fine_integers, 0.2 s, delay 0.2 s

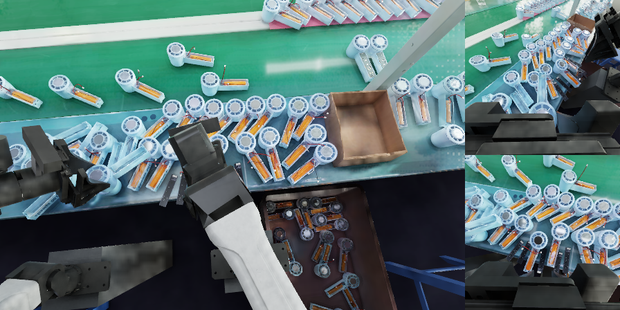R 196 -146 127, 47 15 -87, 22 -97 -5, 39. L 227 113 130, 41 -64 -65, -81 -59 7, 56. Camera 71 -192 671, 32 -3 -95, -10 -100 0
19593,-14595,12666,-29245,-3032,-7593,3868,22747,11336,12966,22609,-11043,9843,5585

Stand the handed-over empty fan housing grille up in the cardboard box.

22569,-15347,17204,-23982,-12160,-7737,6647,26322,1818,14047,16498,-16504,8245,4020
